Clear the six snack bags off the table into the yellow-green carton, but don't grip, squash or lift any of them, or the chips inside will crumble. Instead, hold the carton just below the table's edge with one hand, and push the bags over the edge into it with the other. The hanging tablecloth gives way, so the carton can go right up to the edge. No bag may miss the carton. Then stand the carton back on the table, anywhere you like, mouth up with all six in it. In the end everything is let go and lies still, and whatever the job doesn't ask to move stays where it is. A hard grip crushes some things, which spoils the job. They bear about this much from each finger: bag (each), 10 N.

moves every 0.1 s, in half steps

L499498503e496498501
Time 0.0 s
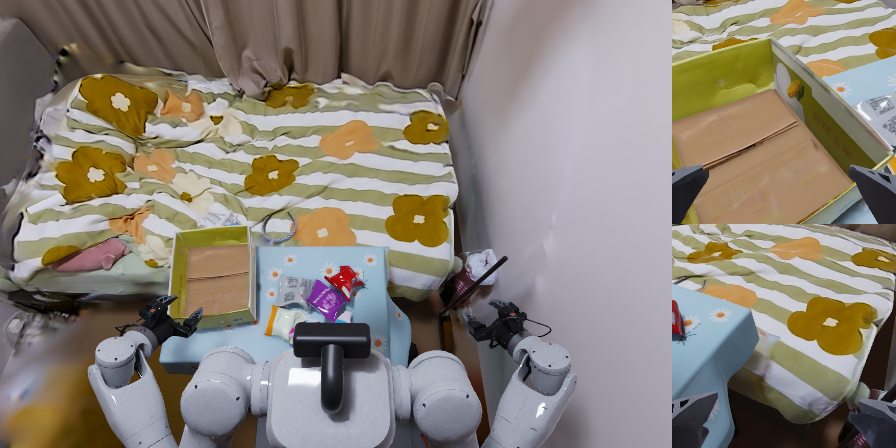C560 R594771341469558576592499538079e566748232 L391772345530559575592504460079e416745232

L494494513501498497500e488494502
L486488526503494497500e474490505
L479488535502492495500e462482507
L475488543502490493500e450476510
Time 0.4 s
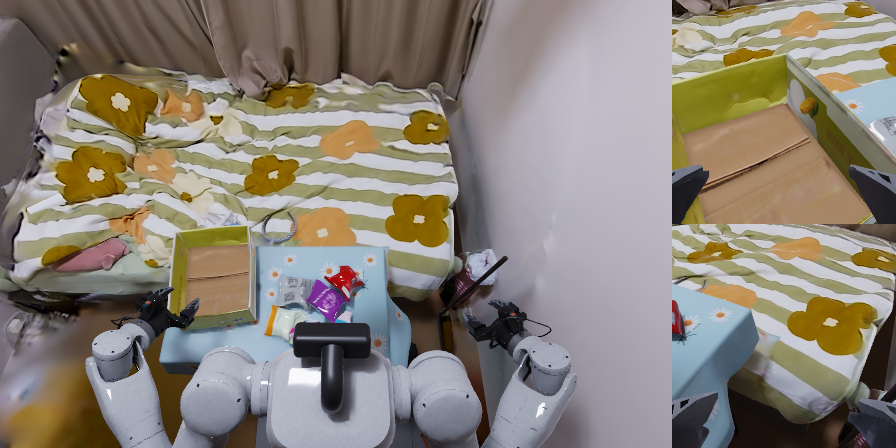C560 R594771341469558576592499538079e566748232 L388768351528556578594502465079e410743234

L471492549497486492500e443472514
L470498551495486491500e437466521
L468504552493484492500e435460526
L465514549486482492500e433456531
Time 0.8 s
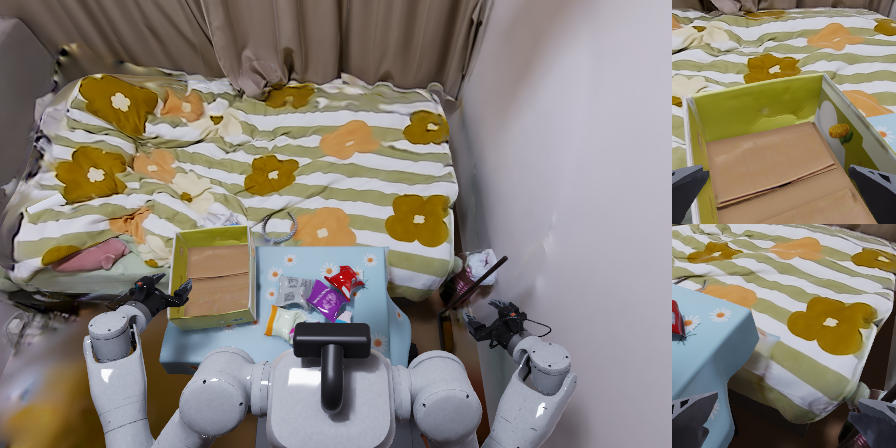C560 R594771341469558576592499538079e566748232 L381767363522556580597495477079e397735238

L467524544480482492500e433452537
L467532538475482496500e435450543
L468542529472482500500e441448547
L469546520471484502500e446448550
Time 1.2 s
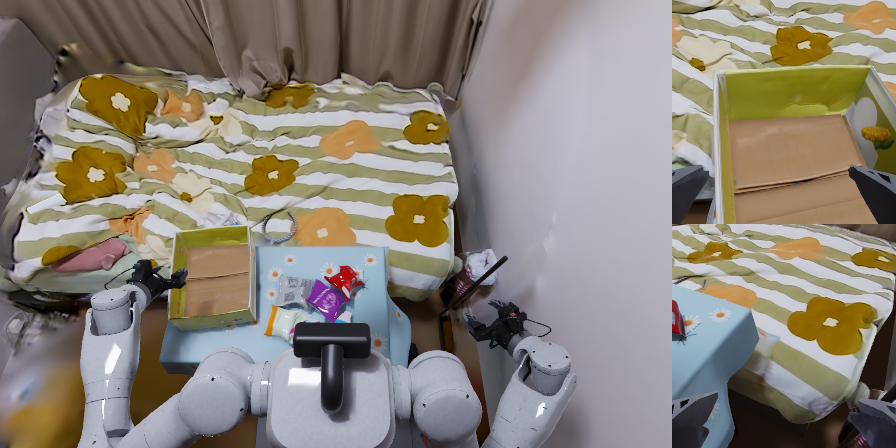C560 R594771341469558576592499538079e566748232 L374773371513569572599489493079e384725248

L470550511467486503500e453448551
L471548502466486506500e458450554
L473544497469488509500e467454550
L477542489471490508500e474460546
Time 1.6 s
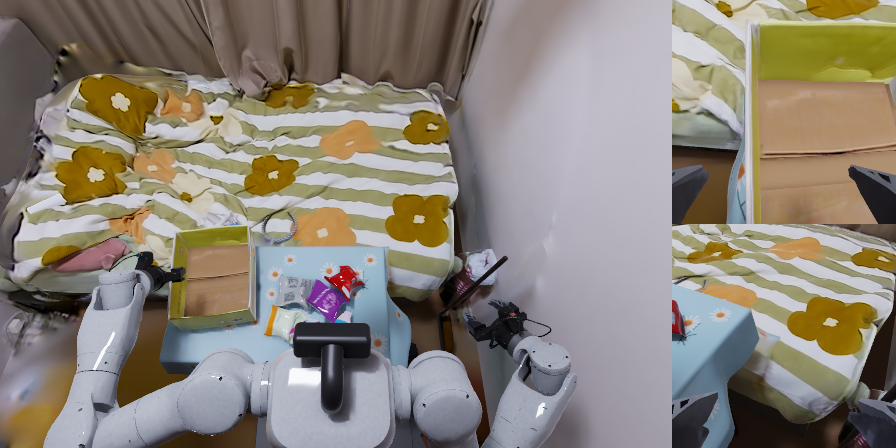C560 R594771341469558576592499538079e566748232 L368781372503583556600493505079e376716258

L480536486474492510500e479464542
L483526487477494508500e485472535
L488518490483496506500e489480528
L491512493489498504500e495488517
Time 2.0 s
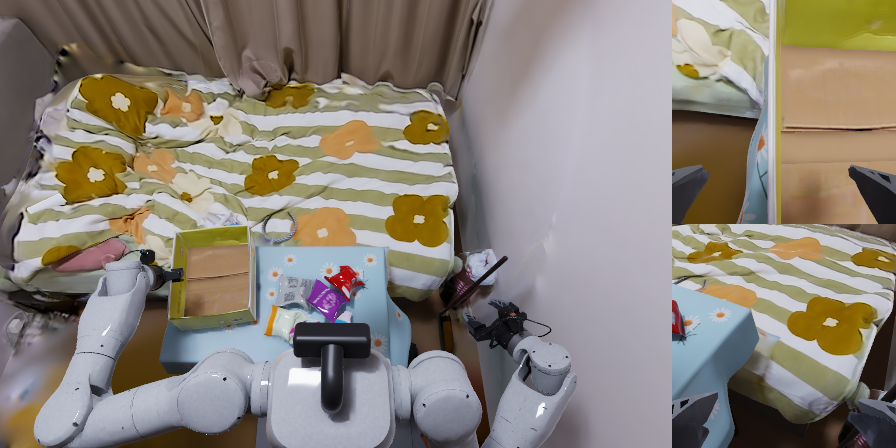C560 R594771341469558576592499538079e566748232 L365785371497590544600499510079e373710264

L496508495e498494507
L497502499
hold
hold
hold
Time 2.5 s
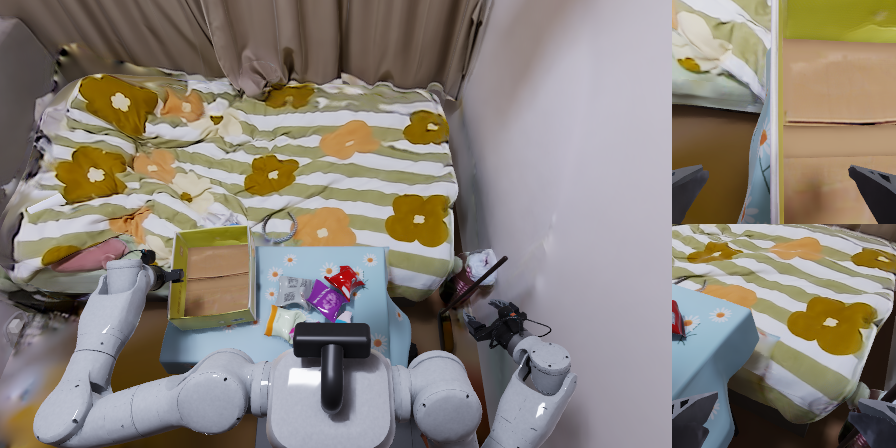C560 R594771341469558576592499538079e566748232 L365786370496591542600500510079e373710266

R500500511500502500480 L498512505500500500488
R499498520497506499480 L497522510500500500488
R494496525497506499490 L498528507500500500494
R495496521 L498522507
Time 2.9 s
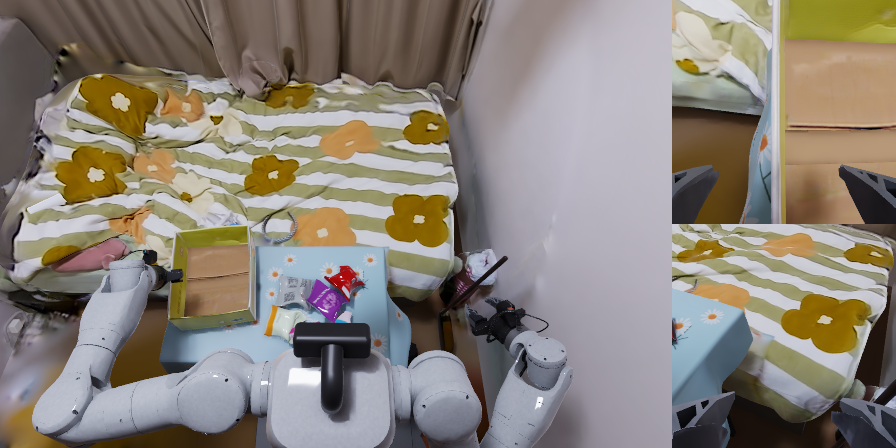C560 R593770344472559576594499535060e566749233 L364790372496591542600500510068e372708269

R497498520498504501500 L498524507500500500486e494476524
R497498522498506501500 L498526511500500500486e493472528
R494496524500504500500 L495532504496500501492
R496498523497504499500 L495532504
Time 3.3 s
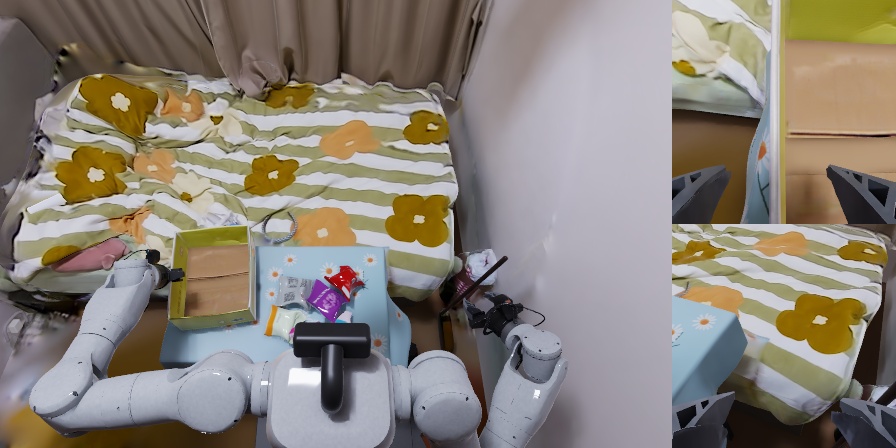C560 R593770348475560576595500531060e567750236 L364795375496590543599500510054e371703274

R497498516 L498520501
R497496516500502500500 L498522501498500501488
R499498520500506500500 L498526507500500500488
R496496523498506501500 L496532506498500501494
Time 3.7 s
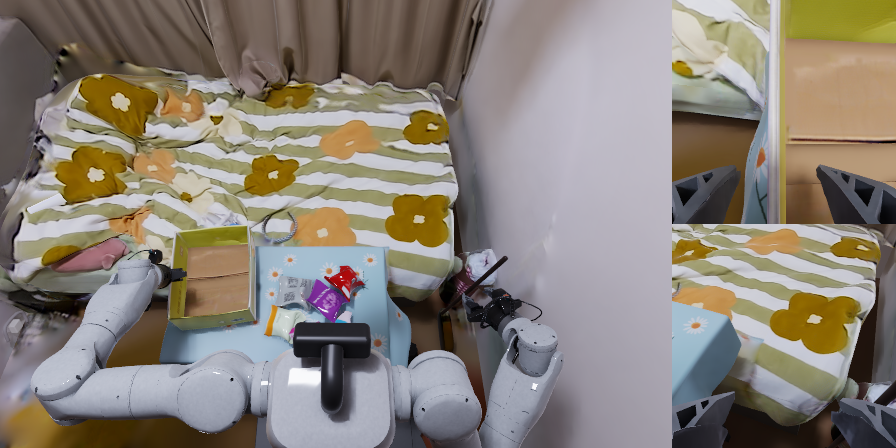C560 R593770351478561576596500528060e569751238 L364799377496590543599500510043e371700280

R494496524e515500512 L495532504
R497496516499502498500 L496522499
R497500514 L496522499498500501484
R496500518498504501500 L498526505500500500484
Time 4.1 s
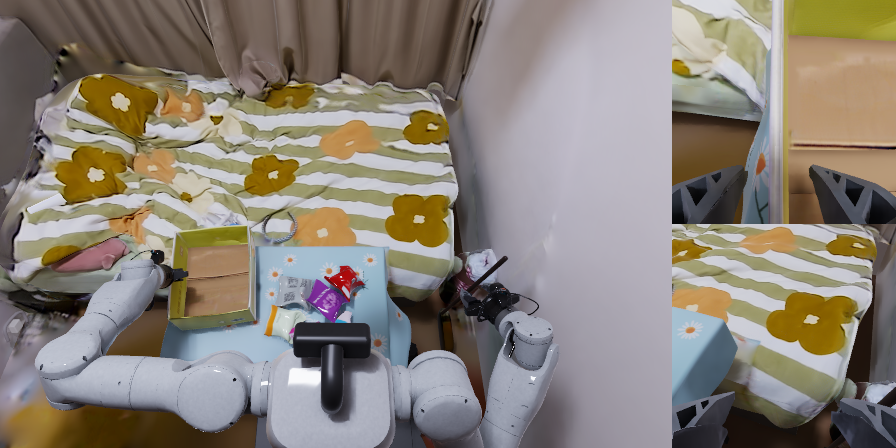C560 R593770355480562576597500525060e571751240 L363803379496590543599500510031e371697286

R496498523498506501500 L495532504498500501492
R496496525499506498500 L494534502
R497496516 L496522499
R496496518498502501500 L498510494498500501473
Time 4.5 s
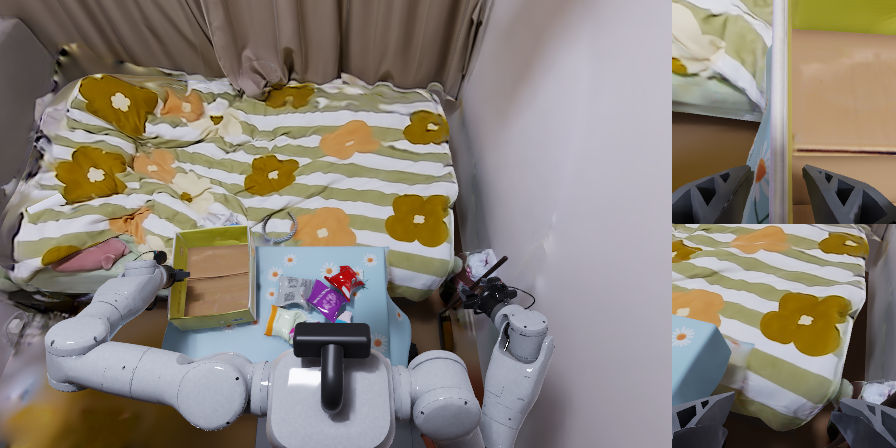C560 R592770358483563576598500522060e571753243 L362807380495590543599500511020e372695293

R496498525496506501500 L499504496500500500473
R496496531497506499500 L501504497500500500488
R495496532499506498500 L499504496500500500493
R495494532499506498500 L499504496500500500493
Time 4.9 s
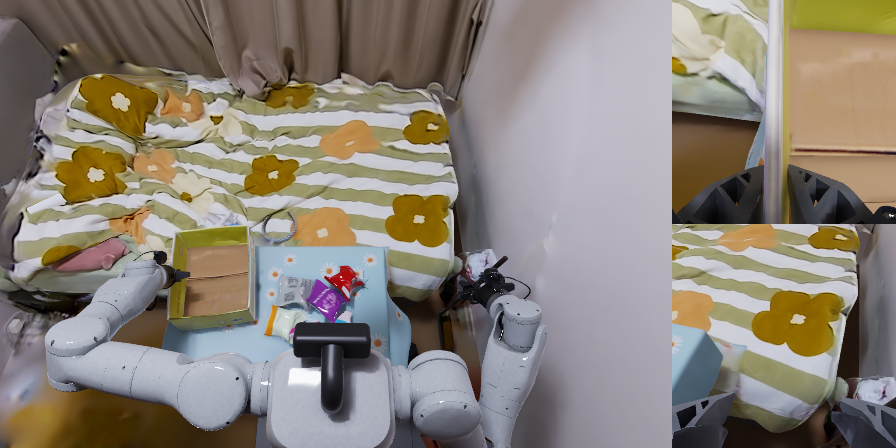C560 R592770364487565575599500517060e573755248 L362808380496590543599500511008e372695293

R494496530498506501500 L499504496500500500493
R495494527498506501500 L499490496
R496496525498506501500 L499478496
R496496525497504499500 L503470503
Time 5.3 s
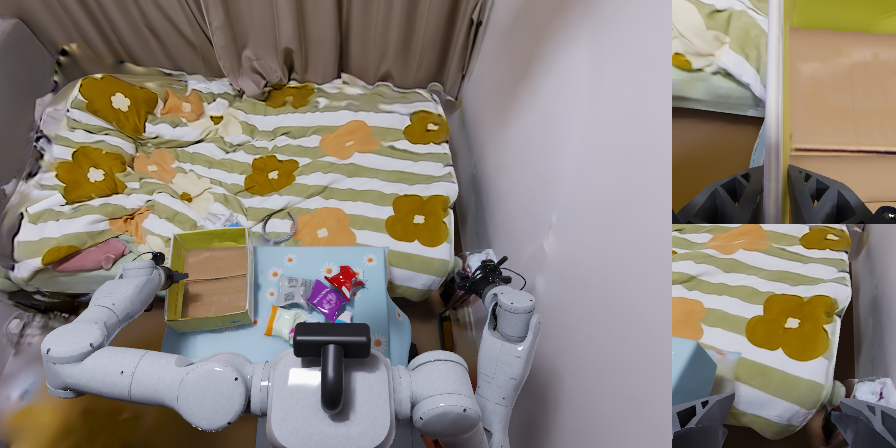C560 R591768370490565575599500512060e576755252 L361806378495591541599501511008e372696290

R497500522496506499500e594428476 L506466511
R499504509493504498500e581434477 L507472512
R499512503490502497500e558450490 L506472511
R498510507495502498500 L505468507
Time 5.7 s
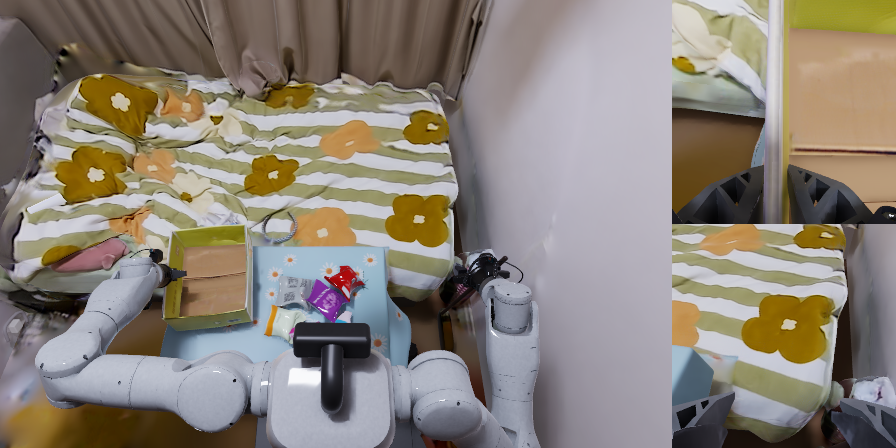C560 R591768372493567574600500509060e588746250 L362801378495591541599501511008e371698285

R498504513497504499500 L506462511
R495500517e529478511 L506462511
R497500516497502499500 L506462511
R500504511 L504466511
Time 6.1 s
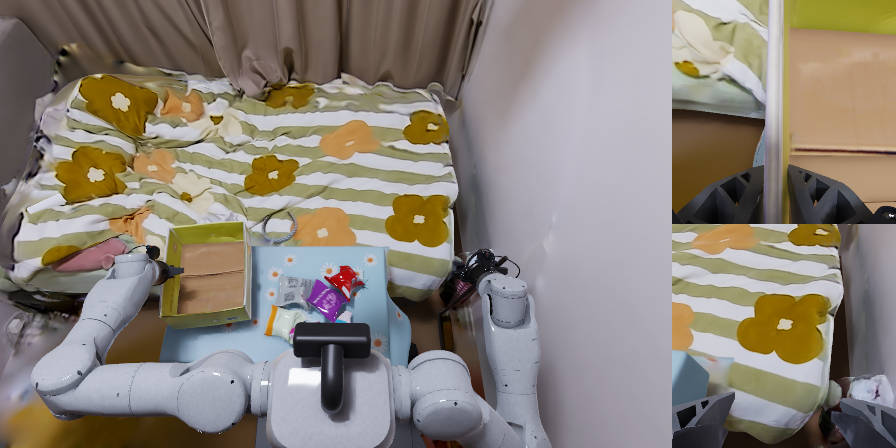C560 R591768375495568573600500507060e592743253 L362795378495591541599501511008e371700280

R498500513498504501500e519486512 L504466511
R499500515e522482513 L505464509
R498500513497502497500 L505464509
R498500513 L506466511
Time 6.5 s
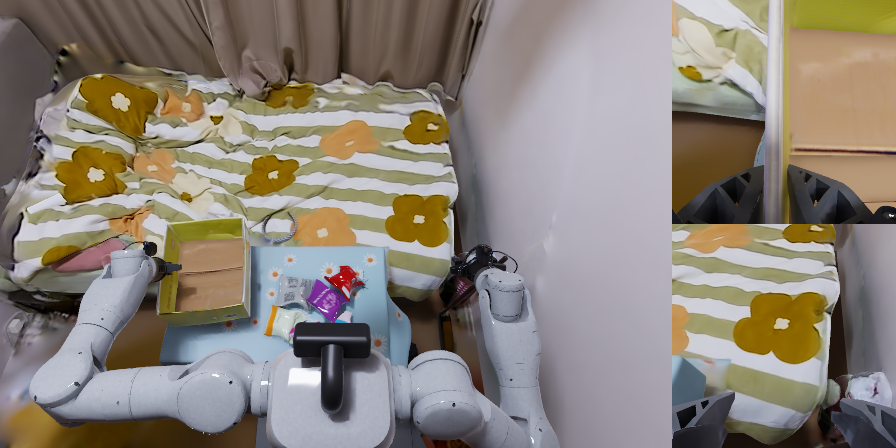C560 R591768378497569572600500504060e595741255 L362790378495591541599501511008e371702278

R497498514500502500500 L503468509
R498500511 L503472509
R497500510498502501500e522478509 L503474509
R500500506e527468503 L505480507
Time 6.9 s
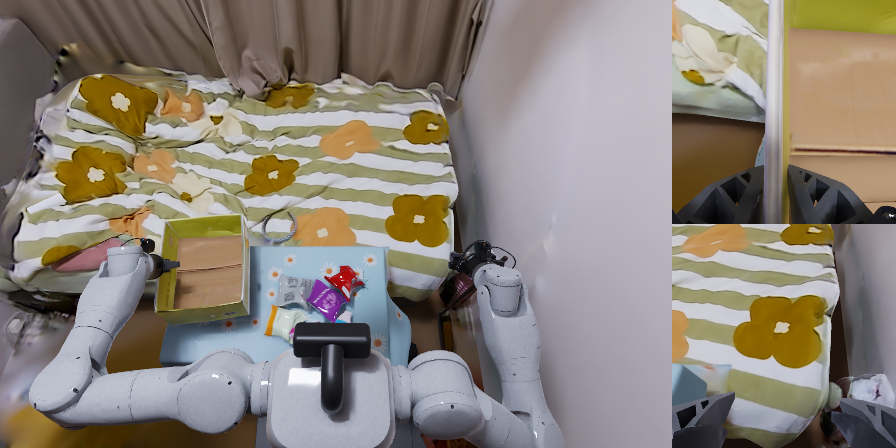C560 R590768381498569572600501502060e597740258 L362786378495591541599501511008e371703276

R501502504 L505482507
R501504504497502499500 L503480508
R500502506 L503478508
R498500507e524468506 L503480508
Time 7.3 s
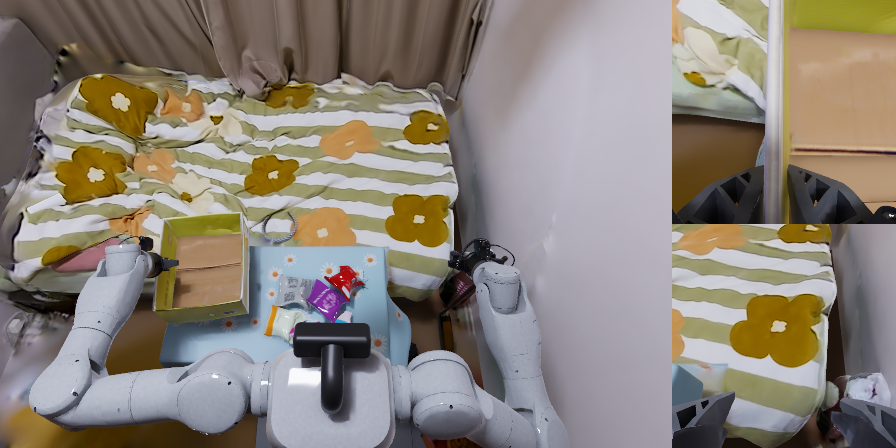C560 R590768382498569572600501501060e599738259 L362784378495591541599501511008e371703275

R498500507500502500500e531458504 L505482507
R503506501 L504482505
R499506503497502499500 L504484505
R499504504e520470508 L503484508
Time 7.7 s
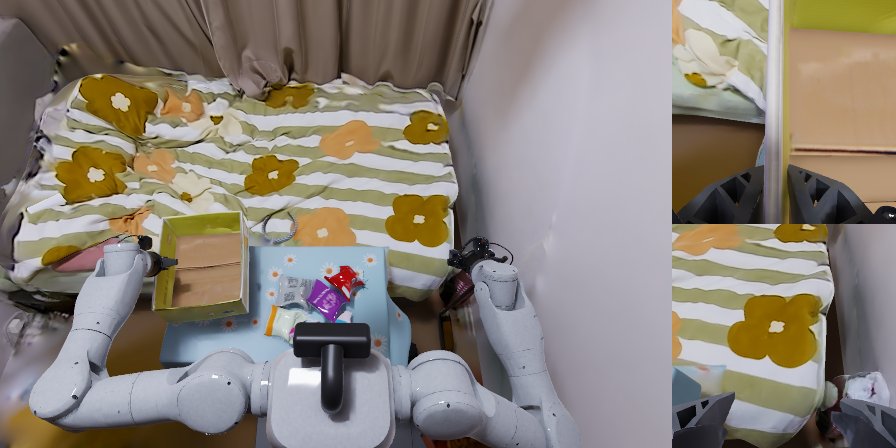C560 R590768383500570572600501500060e602732260 L362782378495591541599500511008e371704274

R498498505e526458507 L503484508
R504504501 L503484508
R503502501 L504486505
R501502504498502501500e518468508 L504486505e498490501
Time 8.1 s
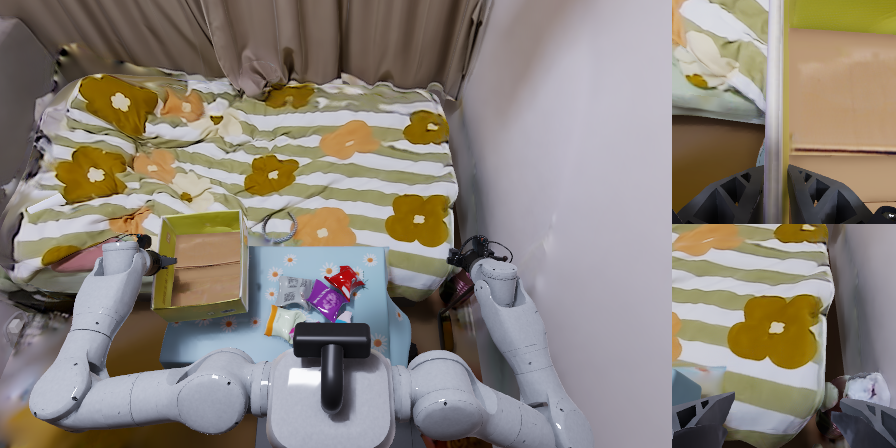C560 R590768384500570572600501499060e606727261 L362780378495591542599500511008e371704274

R499500504e521458511 L504484505e498488501
R503504501 L504488505
R503502503 L503490503
R501502504499502498500 L504488505
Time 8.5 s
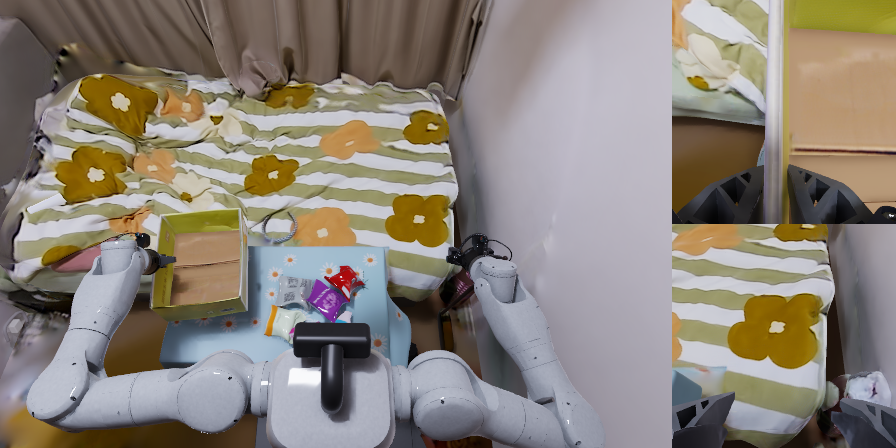C560 R590768384501571571600500499060e608722263 L362779379495591542599500511008e371703274

R499500504e512474509 L504488505
Re511474507 L504490505
L504492505
L504492505
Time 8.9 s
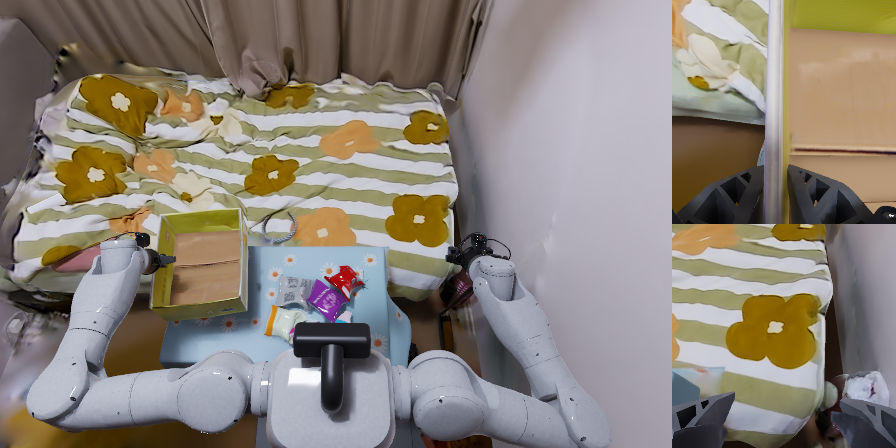C560 R590768385501571571600500498060e610719264 L362778379495591542599501511008e371703274

L504492505
L503494503
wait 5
Re500502500
R497500503501502504500e499506503
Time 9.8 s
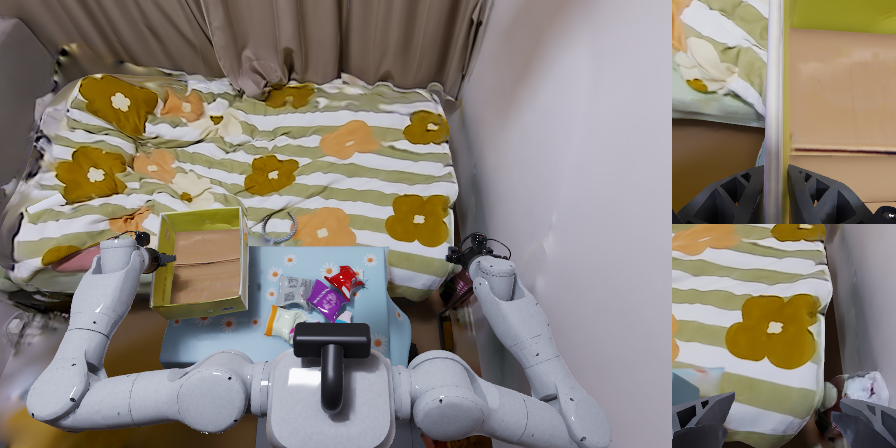C560 R590768385501570571600500498060e610719264 L362777379495590542599500511008e371703274

R490502508501504508500e498512505
R483504511502506512500e495518508
R478504516504508516500e493524511
R471506519502508518500e491528516
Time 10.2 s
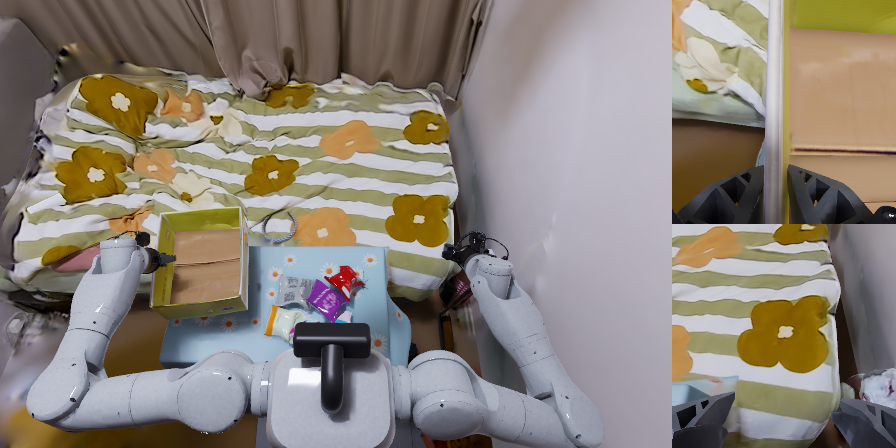C560 R587769387499570572599508494060e609722265 L362777379495590542599500511008e371703274

R462504524503506520500e489532521
R450500531504506524500e487534528
R440498535503508526500e485536535
R428496537501506527500e483538542
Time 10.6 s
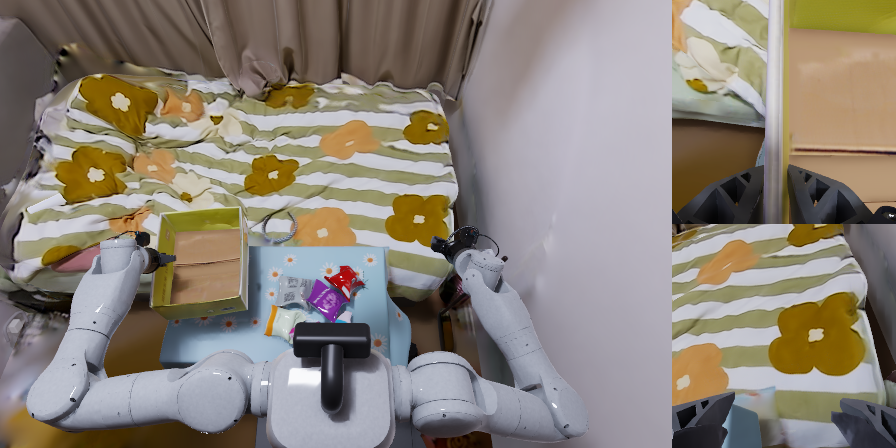C560 R575770393490568573595527488060e606730271 L362777379495590542599500511008e371703274

R414492540501502527500e480536550
R402486542500500528500e479534559
R390482542498498529500e476530568
R379474542497494527500e474524575
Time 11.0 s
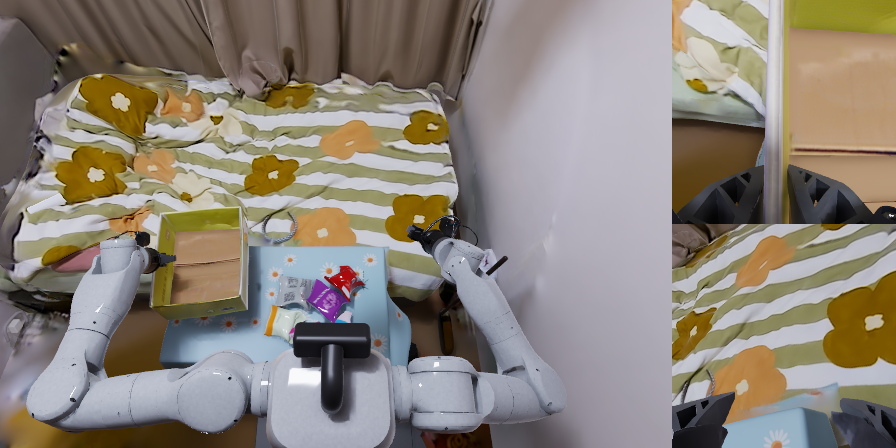C560 R555768400477566571588546486060e601736283 L362777379495590542599500511008e371703274

R371468537496492523500e472516581
R365460532495488521500e472508587
R360458524494484517500e469498590
R361456515493484511500e468486593
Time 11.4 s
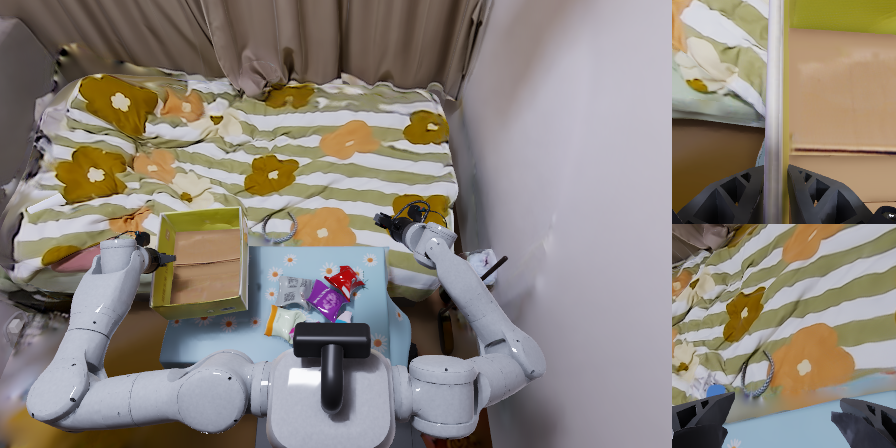C560 R527762405462566565581557490060e595737300 L362777379495590542599500511008e371703274

R363454503491482505500e469474595
R370456494491480499500e466464593
R383458489493480494500e466454589
R397464480491480488500e467442584
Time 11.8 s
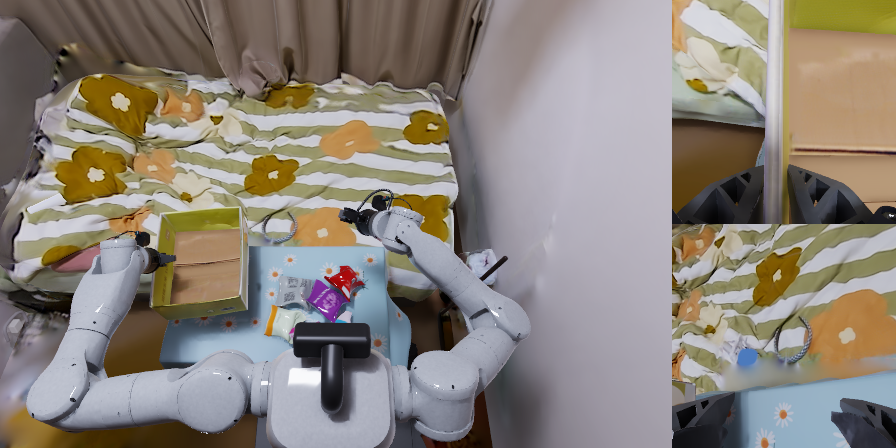C560 R502755402455572553583556495060e589730318 L362777379495590542599500511008e371703274

R415470476491482482500e467434578
R434474475494486479500e466428570
R450480474495488474500e469422560
R470486477498490471500e468418552
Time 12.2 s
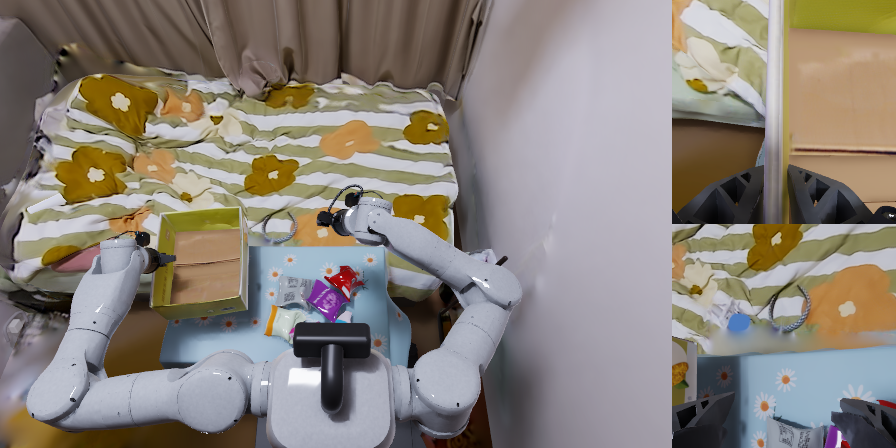C560 R489752395462582543591542500060e582716332 L362777379495590542599500511008e371703274

R485486482499492468500e469418543
R502488487499496468500e470420534
R512486491500500470500e472422527
R522488496502502470500e475426520
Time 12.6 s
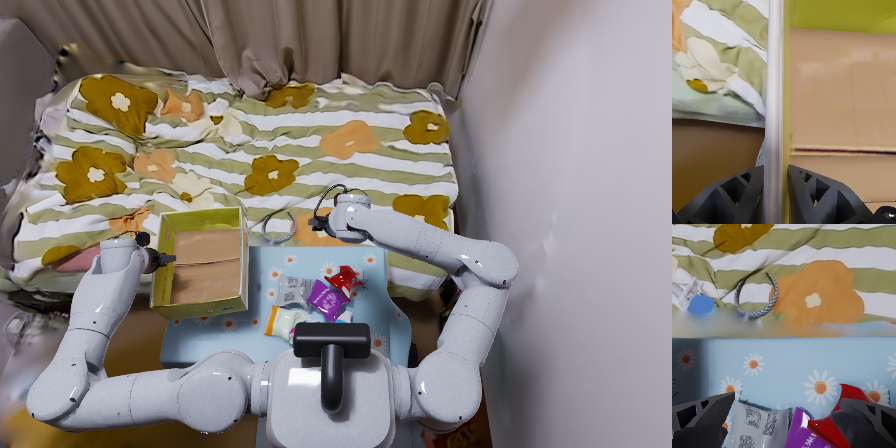C560 R490751391480589541598521500060e577700338 L362777379495590542599500511008e371703274

R527486499502502471500e476430515
R530486500501504474500e480438509
R529486504503506478500e482448504
R523488504505504483500e486460503
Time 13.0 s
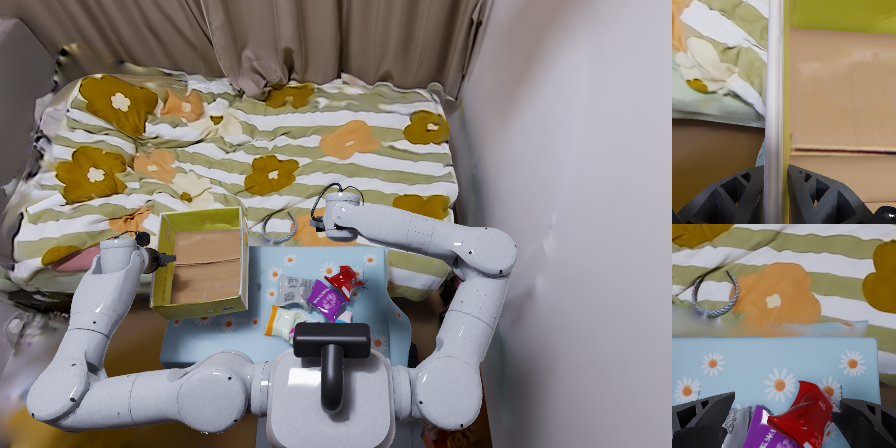C560 R496749391497591541600505497060e573689340 L362777379495590542599500511008e371703274

R519490506504504488500e492470501
R512494504501502491500e494482500
R505496502e496492501
hold
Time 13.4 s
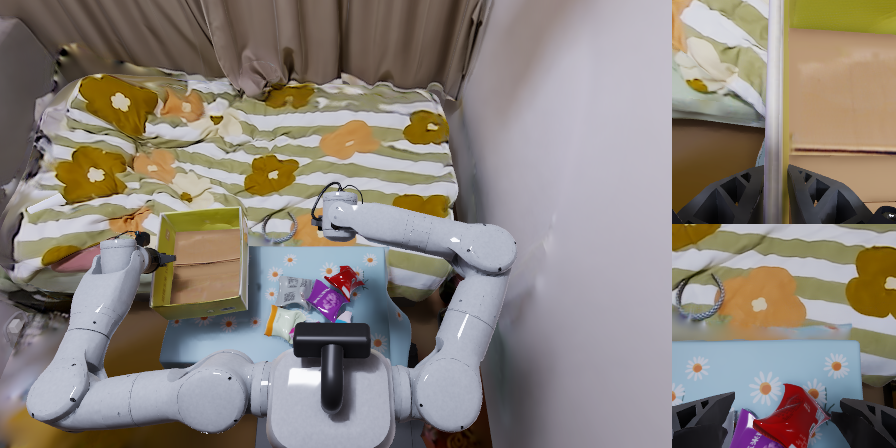C560 R498748391502591542600500496060e572686340 L362777379495590542599500511008e371703274

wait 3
Le500500500
L497502499500498500493e500502500
L497504499500494500493e501508497
L499508498501492497493e502512495
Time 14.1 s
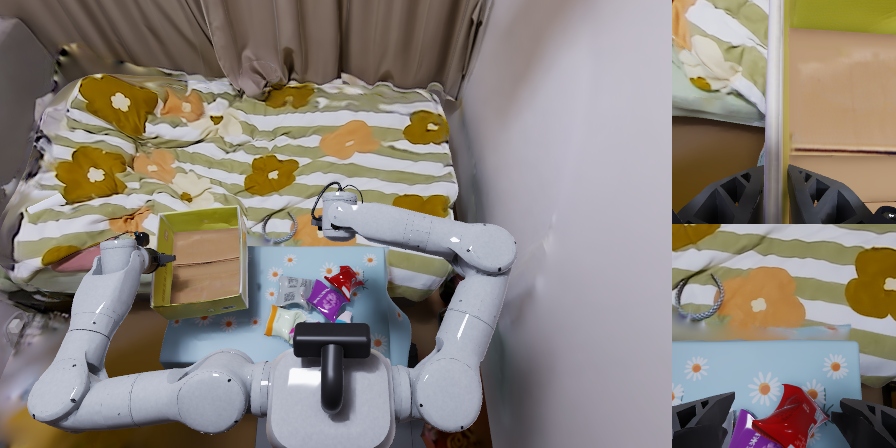C560 R498748391502591542600500496060e571686340 L362777379494590542599500514008e371704274

L504508499503492497493e502516493
L506510498503492497493e504520492
L511514500502490495493e505524496
L518516504502490495493e504530499
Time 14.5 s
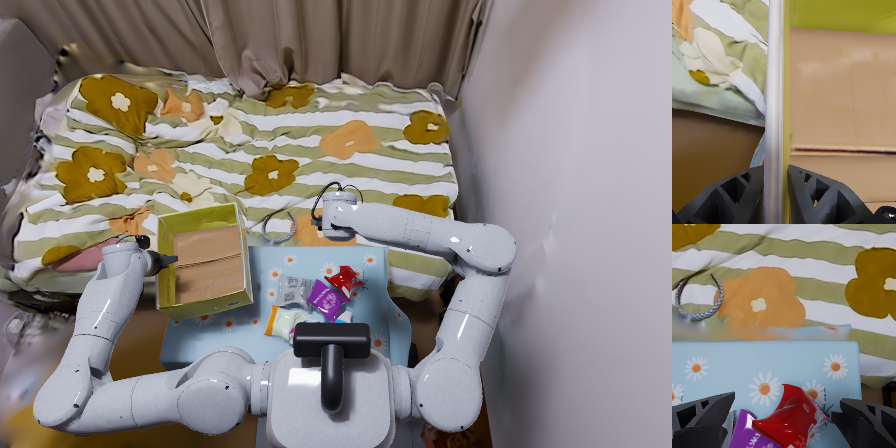C560 R498748391502591542600500496060e571686340 L363780378493590543598497521008e372708272

L527518509502490493493e507534502
L539520513503492490493e507536508
L549518518503494490493e509538512
L561518522501494491493e511542517
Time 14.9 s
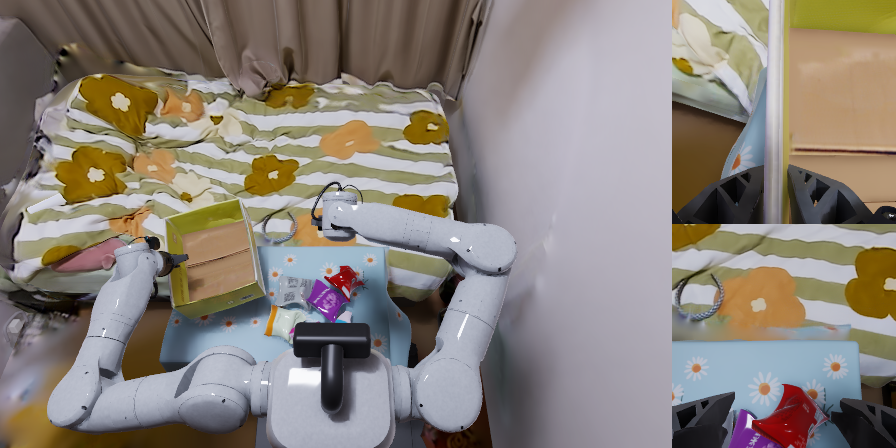C560 R498748391502591542600500496060e571686340 L371784381496590543596491528008e374716274

L572514529501498491493e512542527
L583510536500502489493e512540534
L593504539501504491493e515538541
L601496542502506493493e515534548
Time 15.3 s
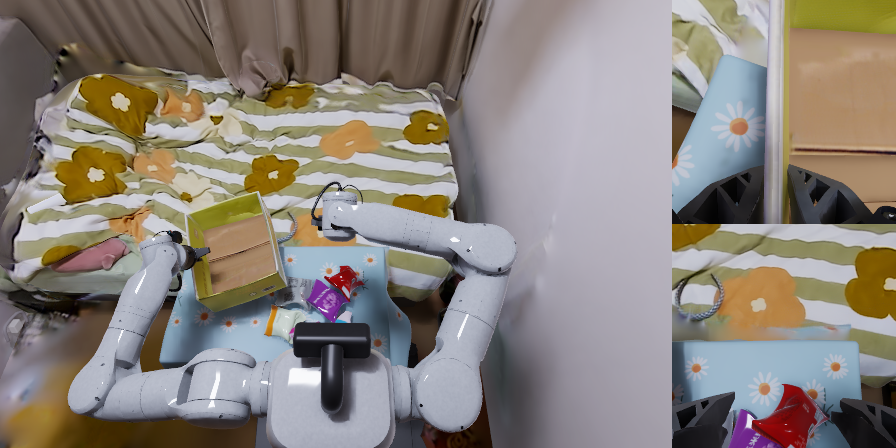C560 R498748391502591542600500496060e571686340 L388787387501590543595485527008e377724281

L607488542500510494493e517528553
L607480542499514496493e518522560
L607474542500516500493e519514563
L603468537501516502493e519508563
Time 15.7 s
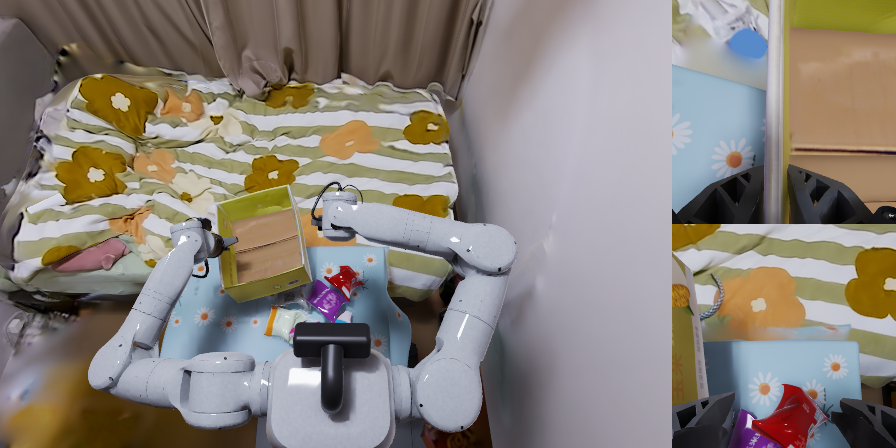C560 R498748391502591542600500496060e571686340 L409783395507591541597484519008e380728293

L597464533501516504493e518502561
L588460530503518508493e518494561
L579458524503518509493e517490558
L571460519502516510493e517486553
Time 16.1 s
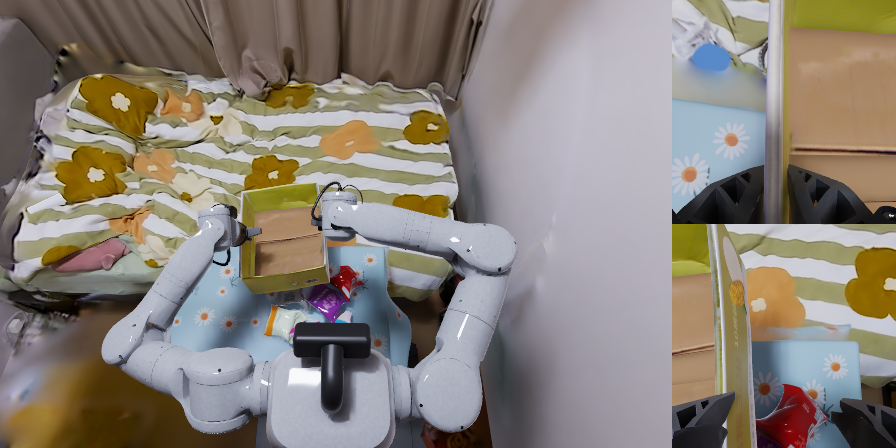C560 R498748391502591542600500496060e571686340 L426775400506591541599490508008e384727305

L561462516502514510493e516482550
L548464514504514511493e513480542
L538470510504512511493e510482535
L530476506502508510493e510484528
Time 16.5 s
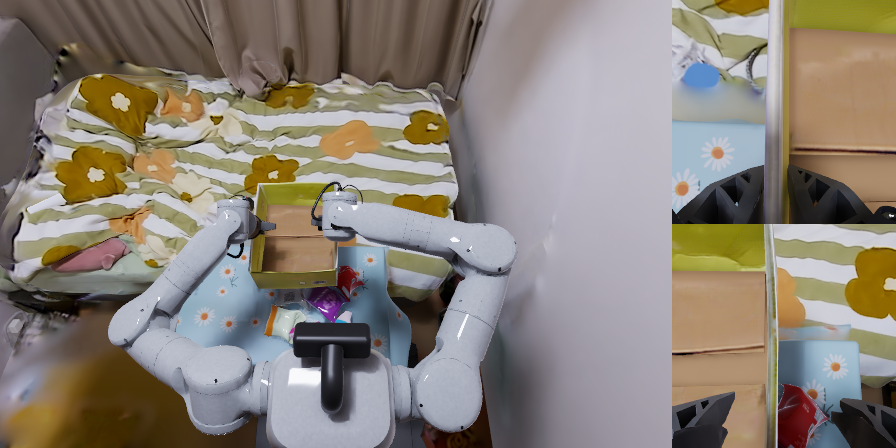C560 R498748391502591542600500496060e571686340 L435769402503591542600497499008e386724313

L521482505501506508493e508488523
L512488504501504504493e504492511
L504498501e501498504
hold
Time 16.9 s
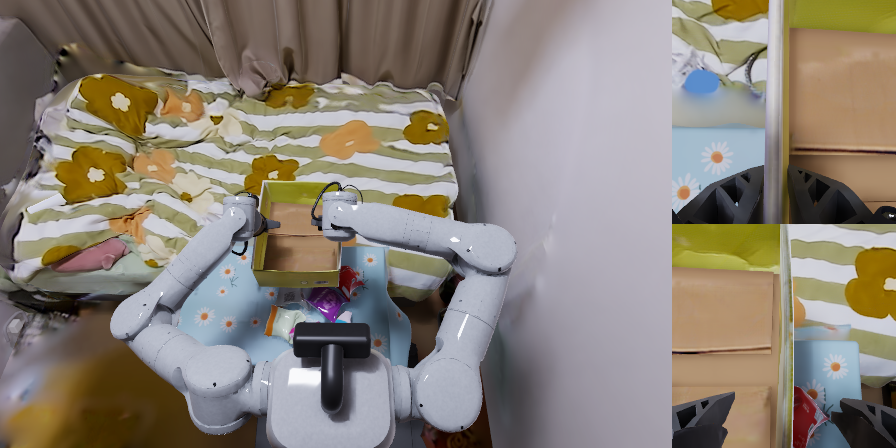C560 R498748391502591542600500496060e571686340 L437767402502591542600500497008e387723315

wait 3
R499510504501500502492
R500522511501500502492
R502530512
R503526508e494482500 Le488468502
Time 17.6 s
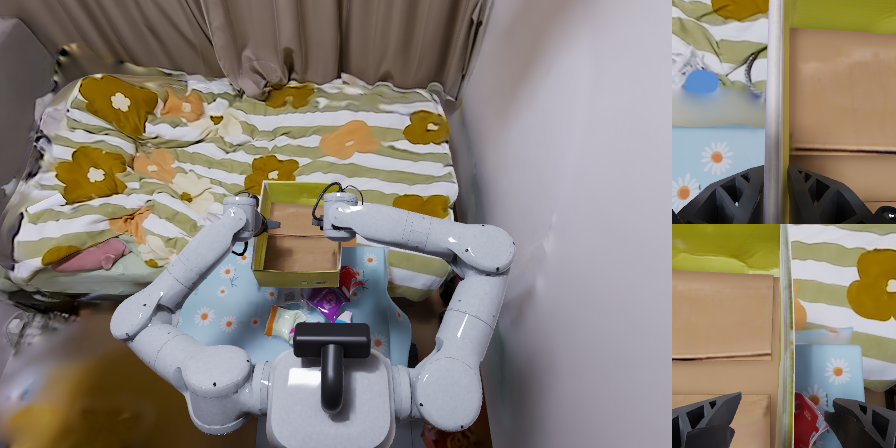C560 R498752393501591542600501496052e571687341 L438767402502591542600499497008e387722315

R500524506500500500492e492476501 Le486462503
R505520515501500497492 L492494503
R503524514500500500495
R500528513
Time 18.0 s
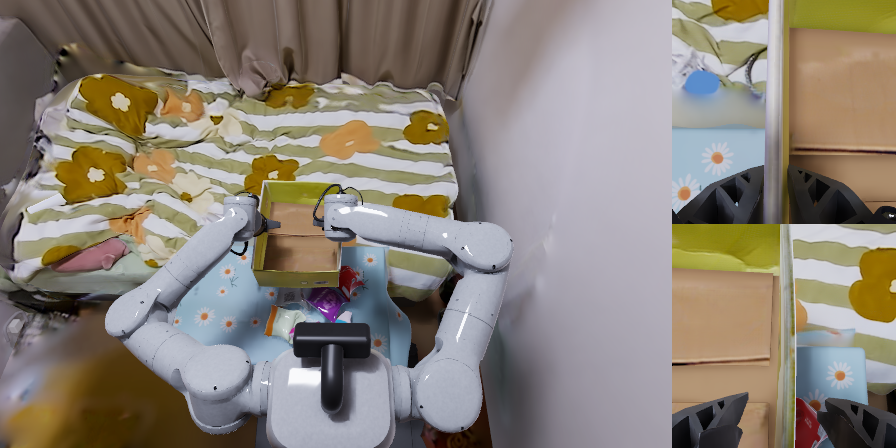C560 R499756396501590543600500496044e570685341 L437767402502591542600500496008e386719316

R499520504 Le488464502
R499520504e492496503 Le488460502
R499524509e491496503 L492496503
R503526514
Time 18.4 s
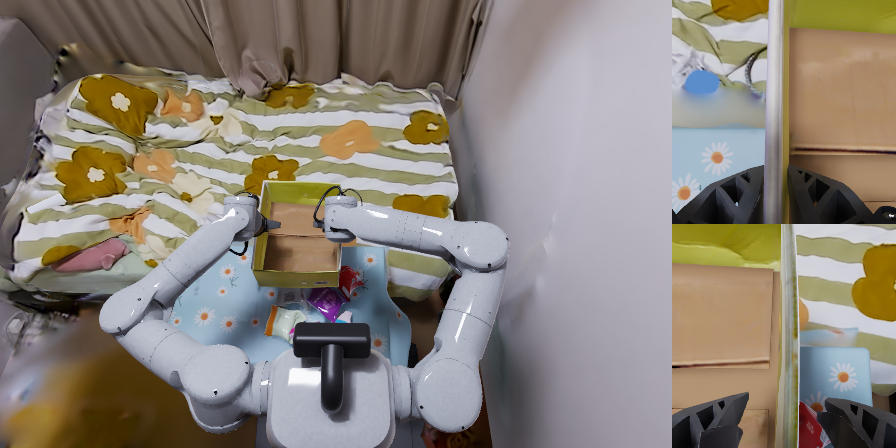C560 R499760397501591542600500497044e569686341 L437767402501591542600500496008e385715316

R503526514
R502520506
R499522504500500500483 Le494474502
R499524509500500500483 Le494472502
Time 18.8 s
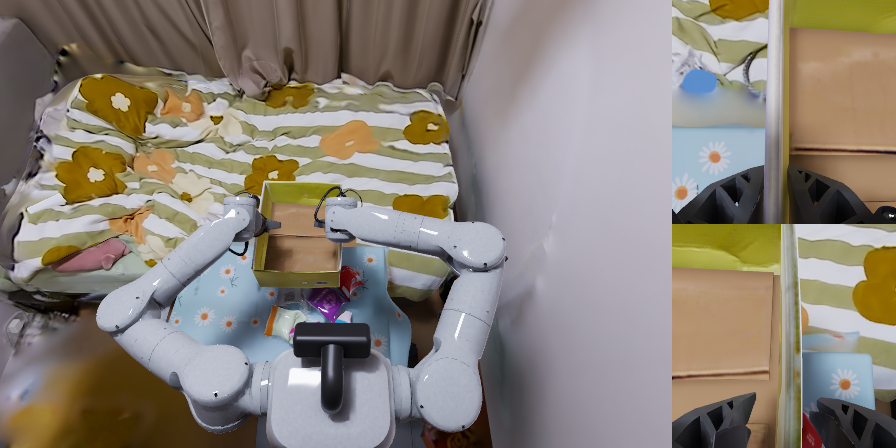C560 R499764400501590543600500496032e568687342 L437767402502591542600500496008e384713316

R501530508498502501492
R500530511
R500520506500500500472
R500510500500500500472
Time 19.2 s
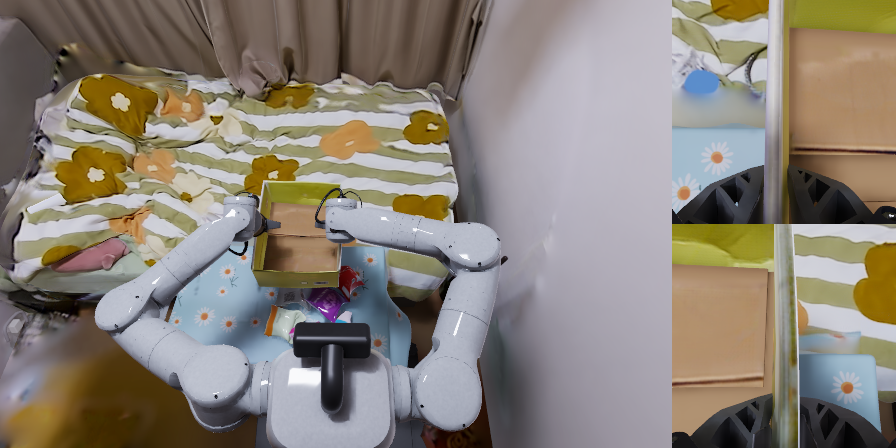C560 R499768401502590543600500496011e567689342 L437767402502591542600500496008e384712316

R497502499498500501486
R499502498498500501492
R500502500500500500492
R500502500500500500492
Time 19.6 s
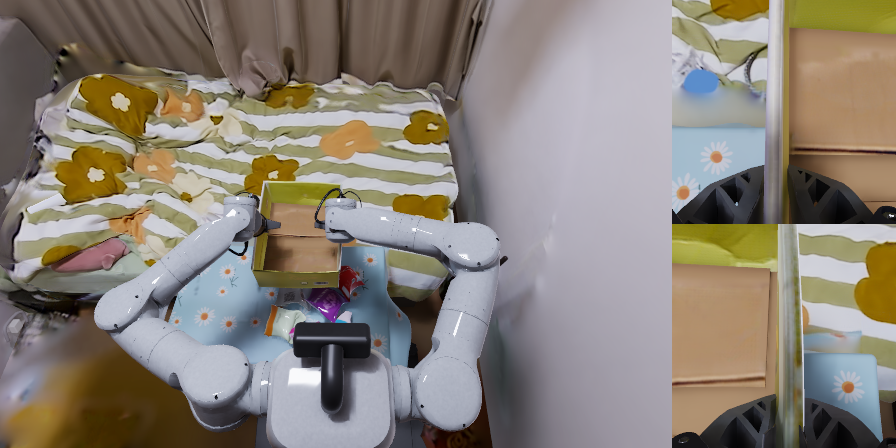C560 R499768401502591542600500496008e567689343 L437767402502591542600500496008e384711316

L500500500500500500523
L500500500500500500523
L499502498501500502516
R498496501 L499504498
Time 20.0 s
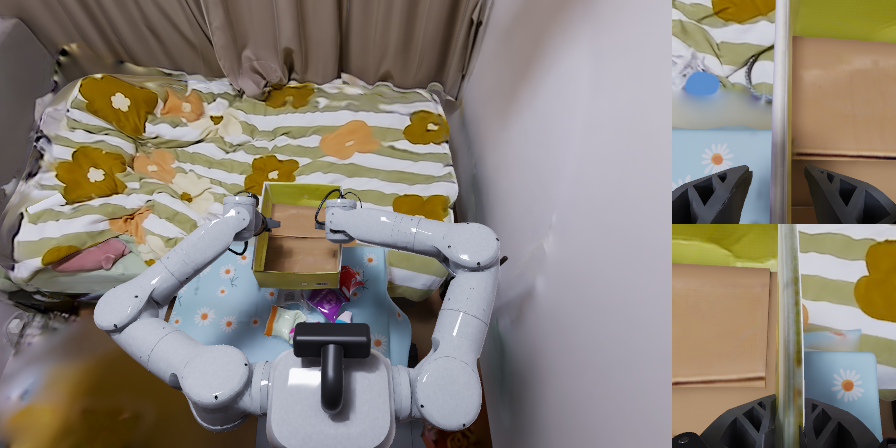C560 R499769401502591542600500496008e567690343 L437766403502590543600500497029e384711316

L501504497
L501504497
L501504497
L502492493498500501533
L502480487500500500533
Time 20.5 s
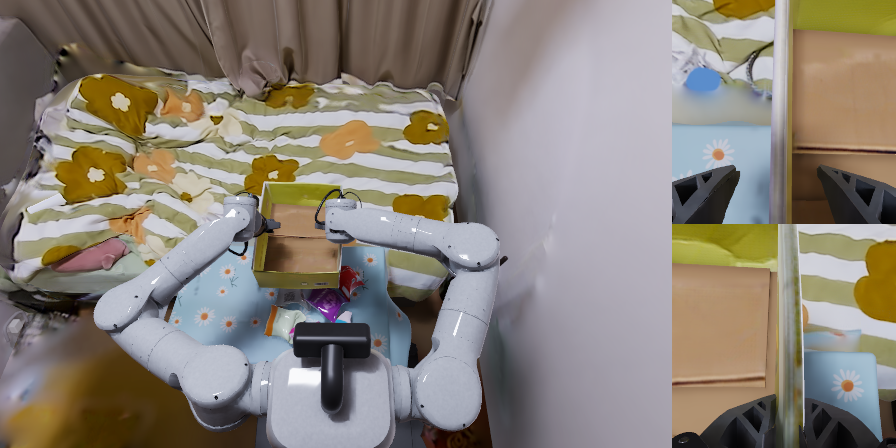C560 R499769401502591542600500496008e567690343 L437766401501591542600500497051e384710316

L500470489502502499518
L498476494e492474496
L499476496e493472498
L497474492
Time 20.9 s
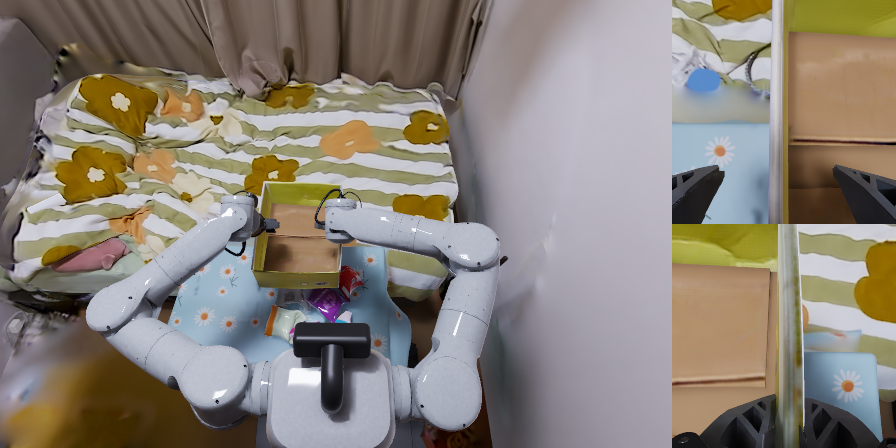C560 R499769401502591542600500496008e567689343 L437762400502591542600500496061e382707315

L499474492
L500476494
L501478496
L499478496
